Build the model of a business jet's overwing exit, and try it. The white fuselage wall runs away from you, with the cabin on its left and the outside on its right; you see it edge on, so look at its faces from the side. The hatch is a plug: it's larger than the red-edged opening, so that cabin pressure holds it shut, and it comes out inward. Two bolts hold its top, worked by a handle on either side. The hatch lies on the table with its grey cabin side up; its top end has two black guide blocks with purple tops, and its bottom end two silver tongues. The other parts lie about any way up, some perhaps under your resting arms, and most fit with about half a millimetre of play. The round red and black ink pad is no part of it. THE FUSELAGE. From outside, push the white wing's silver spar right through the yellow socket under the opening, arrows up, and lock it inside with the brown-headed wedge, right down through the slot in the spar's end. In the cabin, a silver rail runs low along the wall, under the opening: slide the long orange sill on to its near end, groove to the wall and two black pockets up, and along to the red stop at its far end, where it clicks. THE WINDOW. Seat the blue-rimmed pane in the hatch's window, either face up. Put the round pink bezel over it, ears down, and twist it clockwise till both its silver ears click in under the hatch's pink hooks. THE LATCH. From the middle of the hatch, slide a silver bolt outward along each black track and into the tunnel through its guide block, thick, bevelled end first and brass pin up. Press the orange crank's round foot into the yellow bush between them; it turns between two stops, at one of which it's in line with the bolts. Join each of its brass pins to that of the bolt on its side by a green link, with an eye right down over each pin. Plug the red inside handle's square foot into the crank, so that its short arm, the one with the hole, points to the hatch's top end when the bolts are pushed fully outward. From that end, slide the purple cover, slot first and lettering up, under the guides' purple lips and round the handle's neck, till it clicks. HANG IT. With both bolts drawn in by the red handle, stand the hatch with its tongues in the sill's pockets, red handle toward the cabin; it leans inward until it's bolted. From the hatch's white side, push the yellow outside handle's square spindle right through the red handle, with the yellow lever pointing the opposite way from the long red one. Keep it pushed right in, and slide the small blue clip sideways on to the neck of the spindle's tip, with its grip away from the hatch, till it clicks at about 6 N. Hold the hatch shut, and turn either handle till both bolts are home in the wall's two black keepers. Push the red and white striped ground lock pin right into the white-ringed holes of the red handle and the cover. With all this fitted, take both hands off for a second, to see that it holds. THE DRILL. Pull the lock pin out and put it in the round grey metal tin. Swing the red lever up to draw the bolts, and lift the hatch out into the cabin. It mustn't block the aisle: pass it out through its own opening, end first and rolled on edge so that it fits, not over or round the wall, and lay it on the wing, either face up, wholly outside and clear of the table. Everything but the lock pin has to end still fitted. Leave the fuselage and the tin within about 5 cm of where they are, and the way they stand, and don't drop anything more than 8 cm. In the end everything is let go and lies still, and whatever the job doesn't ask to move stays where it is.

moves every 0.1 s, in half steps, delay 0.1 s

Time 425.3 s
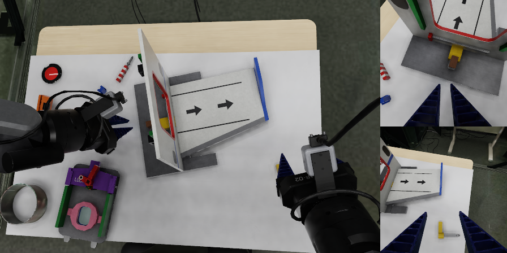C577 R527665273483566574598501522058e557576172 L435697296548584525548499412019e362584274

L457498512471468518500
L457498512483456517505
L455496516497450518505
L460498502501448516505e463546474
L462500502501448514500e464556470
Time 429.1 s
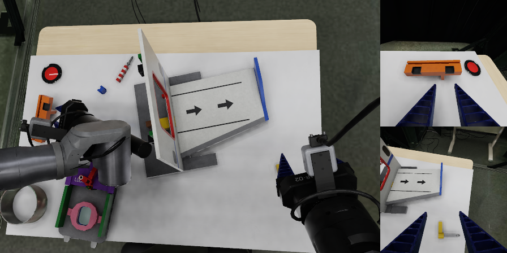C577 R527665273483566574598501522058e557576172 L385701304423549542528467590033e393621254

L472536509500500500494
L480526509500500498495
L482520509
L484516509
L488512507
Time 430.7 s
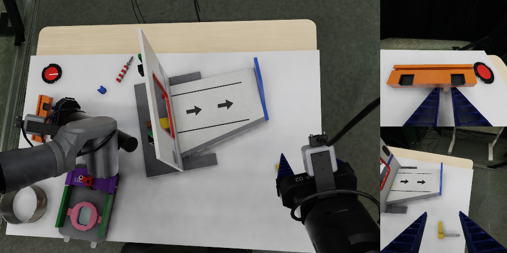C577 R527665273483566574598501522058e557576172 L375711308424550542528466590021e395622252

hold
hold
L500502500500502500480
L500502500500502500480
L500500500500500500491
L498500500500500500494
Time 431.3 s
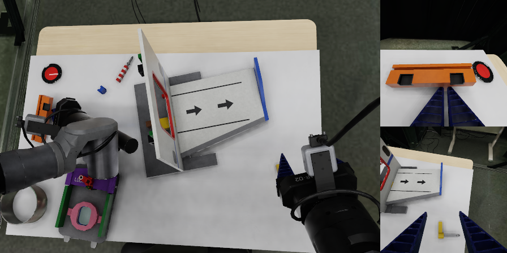C577 R527665273483566574598501522058e557576172 L376711308424550543529466590008e395622252

L498500500500500500494
L498500500500498500494
hold
hold
hold
hold
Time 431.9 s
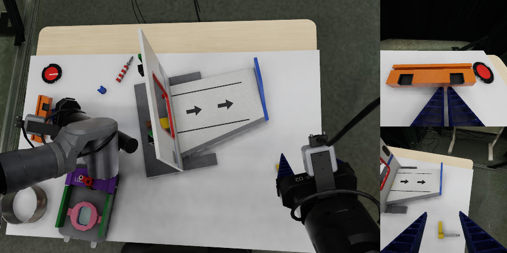C577 R527665273483566574598501522058e557576172 L375711308424549543529467590008e394622253

L506470498
L510438497
L512442499490512499494
L518462491480524497494
L511478487470532498494
L511488489464536498494
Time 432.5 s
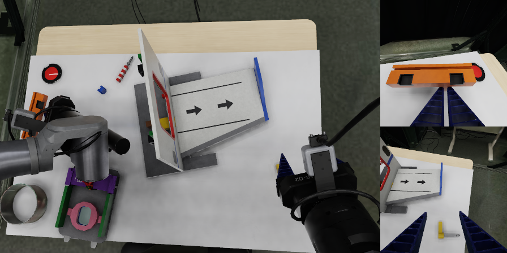C577 R527665273483566574598501522058e557576172 L377701306429555544537477590008e380618257

L507492490464538500494
L509494488464540500494
L507496486464538500494
L507494488464538500494
L507494488462538500494
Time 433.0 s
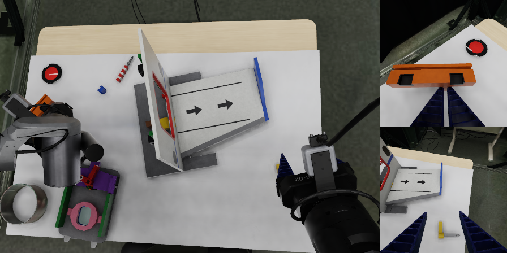C577 R527665273483566574598501522058e557576172 L379700302444571544566506575008e367609261

L507494488462538500494
L507494488464538500494
L505494486464536500494
L505494486464536500494
L505494488464538500494
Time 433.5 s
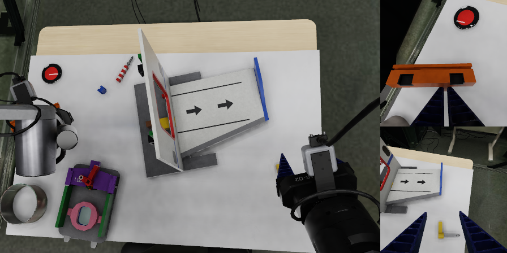C577 R527665273483566574598501522058e557576172 L381699297458585532587527542008e360600265

L503494486464538500494e486476507
L503494486464536500494e490480506
L505494488464534500494
L504494492464536500494
L502494492464536500494
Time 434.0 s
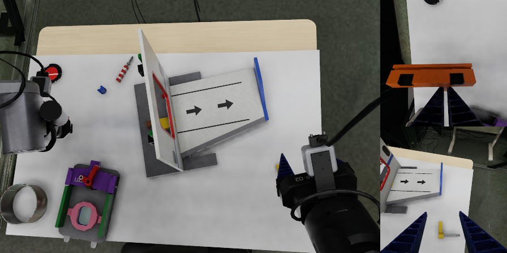C577 R527665273483566574598501522058e557576172 L383699292467594513594533498008e358594268

L499496488464536502494
L501498490466536502494
L501498490464536502494
L500500492464536502494
L500504494464534502494
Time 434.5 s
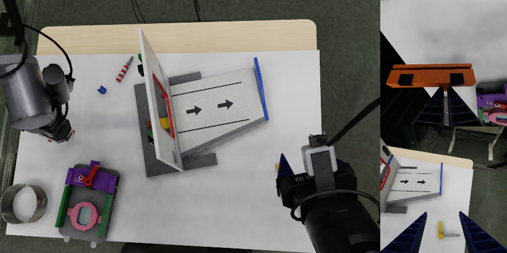C577 R527665273483566574598501522058e557576172 L384698288469595491586525456008e365593272

L496514492464534502494
L496524494464536502494
L494532496462536504494
L494538498462534504494
L490524499480516503494
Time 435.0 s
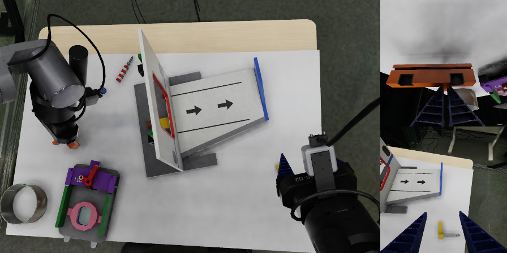C577 R527665273483566574598501522058e557576172 L386703287462588471564502423008e380599273

L486506501
L488498501
L494500498
L494500498
L494500498
L496500498
L496500500
L494500500
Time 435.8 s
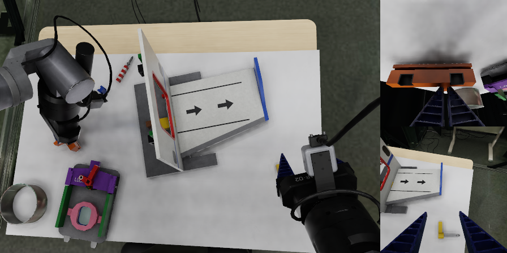C577 R527665273483566574598501522058e557576172 L385705287461586468562499421008e387603272

L496500498
L496500498
L496500498
L496500498
L496500498
L496500498
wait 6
L500502500
L498506500500500502494
L498510500
L502510498
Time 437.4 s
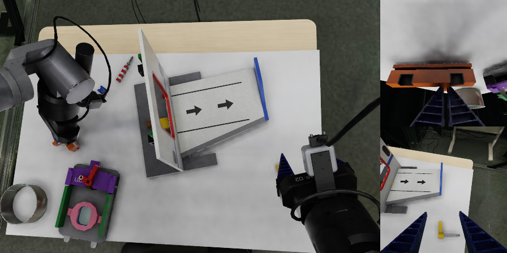C577 R527665273483566574598501522058e557576172 L384706286459586468562500421008e388603271

L502506500
L502504500
hold
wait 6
L502500500500502500514
L500500500500502500513
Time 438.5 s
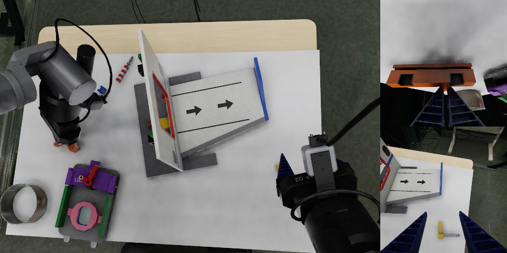C577 R527665273483566574598501522058e557576172 L384707286459586468562500421008e389604271

L502500500500500500510
hold
hold
hold
hold
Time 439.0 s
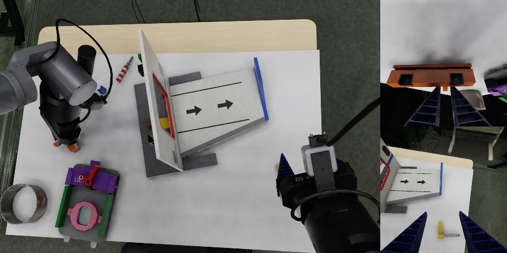C577 R527665273483566574598501522058e557576172 L384707286459586469561500421019e387603271

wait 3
L502498502511500483500
L502498502524500469500
L500496498528502461500
L511498489526504459500
L508498492528502461500
L506496492528502461500
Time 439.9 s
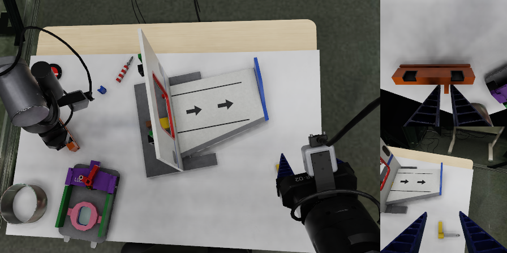C577 R527665273483566574598501522058e557576172 L384707288482597487562501421019e362595269

L505498490528502461500
L504498492528500461500
L499500490526500463500
L498502492526500463500
L498502492528500461500e450504420
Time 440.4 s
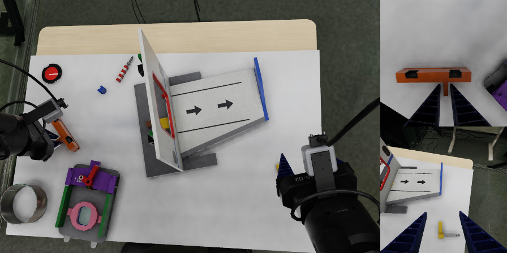C577 R527665273483566574598501522058e557576172 L385707288517598514561501421019e340588255

L494502490528498463500e460514420
L490504493528498465500
L492502494528498463500
L488504495526498463500
L490506495526498465500
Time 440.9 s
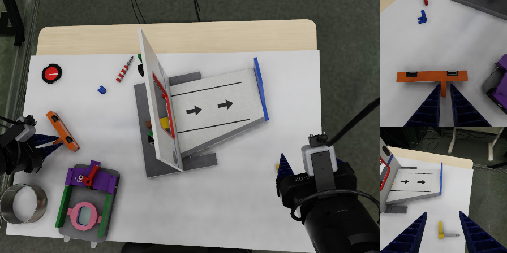C577 R527665273483566574598501522058e557576172 L386707288552576540561500421019e331593235

L488506497517498481500
L490506497504498496500
L498498502
L500498502
hold
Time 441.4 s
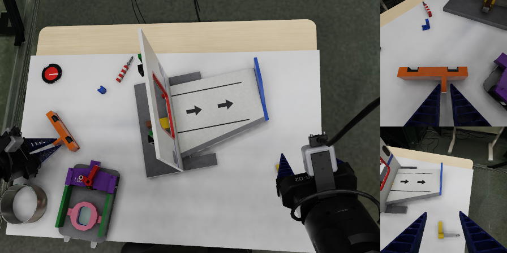C577 R527665273483566574598501522058e557576172 L384708287560565547562500421019e333599231

hold
L502502504
L504506508500504500500
L506508510
L502504506
hold
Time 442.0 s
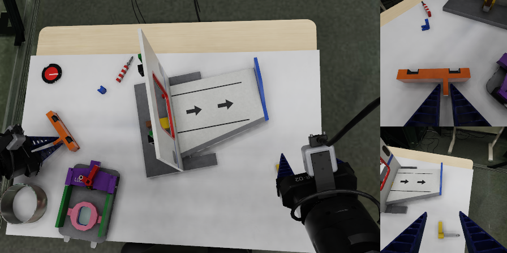C577 R527665273483566574598501522058e557576172 L385709288561565546560500420019e334600232

hold
hold
L502500500500500500481
L502500500500500500481
L502500500500500500492
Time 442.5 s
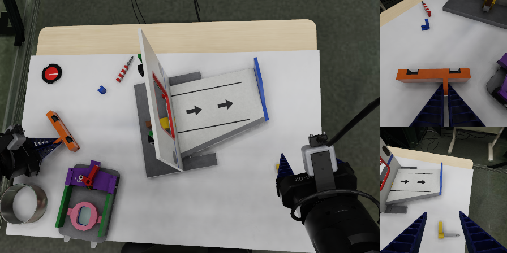C577 R527665273483566574598501522058e557576172 L385709288561565546560500420008e334600232

L502500500500500500494
L502500500502500500494
L500500500502500500494
hold
hold
hold
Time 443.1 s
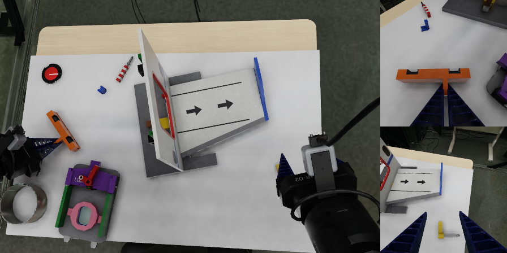C577 R527665273483566574598501522058e557576172 L385709288561565546560501420008e334599232

hold
L500470500
L502440500
L532440498500506500494
L562458493500512500494
L566468493500514498494
L562474497500514500494
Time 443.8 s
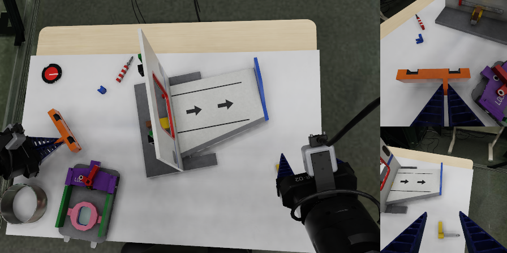C577 R527665273483566574598501522058e557576172 L392699287563565543556500417008e330593232

L568482493500516502494
L577482488500518500494
L550488493500510500494
L548490494500510500494
L560488493500514502494
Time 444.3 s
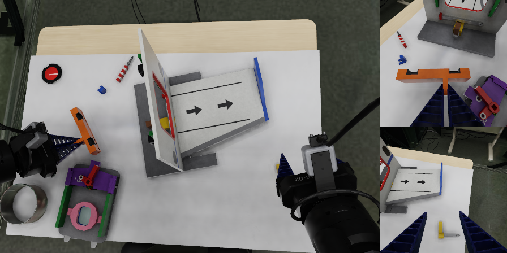C577 R527665273483566574598501522058e557576172 L407696285566566535547500412008e331593236

L580482490502518500494
L550488495502510498494
L548490492500510500494
L558488491500514502494
L580480490500516498494
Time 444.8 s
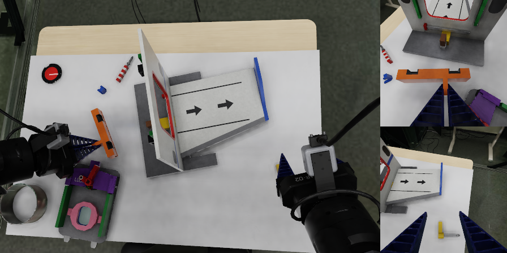C577 R527665273483566574598501522058e557576172 L420694283569567528537501407008e335595241

L548488494500510500494
L546490494500510500494
L558490491500514502494
L578482490500516500494
L548488494500510500494
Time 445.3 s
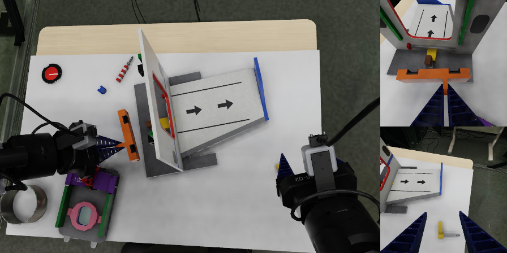C577 R527665273483566574598501522058e557576172 L436691281571567520527500404008e341597249

L544494492500510500494
L547498488500512502494
L554494489500512500494
L540496492500510502494
L522500495
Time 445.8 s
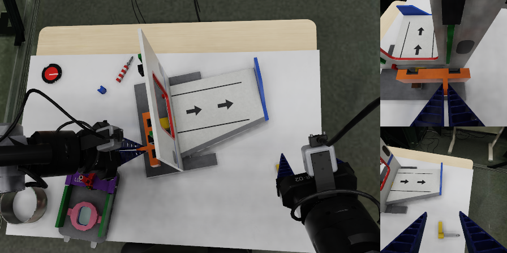C577 R527665273483566574598501522058e557576172 L448689278573567513518500402008e347599256

L512506493
L505514490
L507514488
L506512492
L506510492
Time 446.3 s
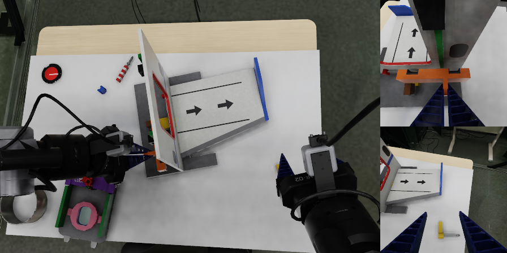C577 R527665273483566574598501522058e557576172 L451691276573568512516500401008e350602256

L504510494
L506510492
L504508494
L502504496
hold
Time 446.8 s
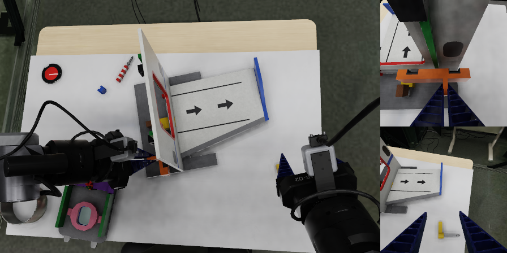C577 R527665273483566574598501522058e557576172 L452694274573568512516500401008e351605253

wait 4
L507508476500500498494
L514516451502500496494
L515520437
L513516447498498496494
L510510461
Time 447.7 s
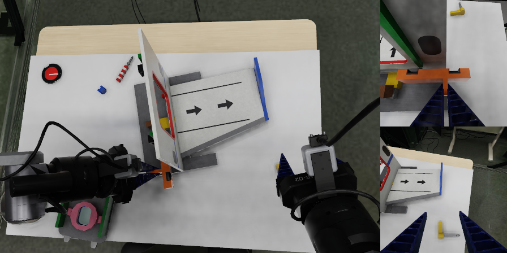C577 R527665273483566574598501522058e557576172 L454697265574566512516501401008e350611246

L510510469
L513508477500500498494
L513506481
L507506488
L507506490500500498494
